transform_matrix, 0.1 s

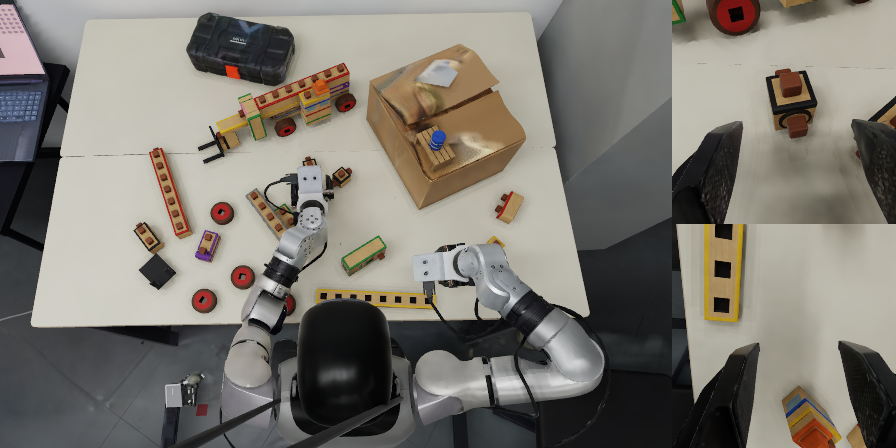R 229 -196 114, 17 22 -96, 98 8 19, 45. L 455 60 48, 87 2 -49, 2 -100 0, 62. Camera 14 3 1034, 32 0 -95, -2 -100 -1
right matrix: -0.117 0.978 0.173 0.229 0.972 0.077 0.222 -0.196 0.203 0.194 -0.960 0.114; gripper: 0.045
left matrix: 0.494 0.023 0.869 0.455 0.015 -1.000 0.018 0.060 0.869 0.004 -0.494 0.048; gripper: 0.062

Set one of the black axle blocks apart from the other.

right matrix: -0.117 0.978 0.174 0.229 0.972 0.077 0.221 -0.196 0.203 0.195 -0.960 0.114; gripper: 0.047
left matrix: 0.497 0.028 0.867 0.454 0.016 -1.000 0.023 0.062 0.868 0.003 -0.497 0.045; gripper: 0.063
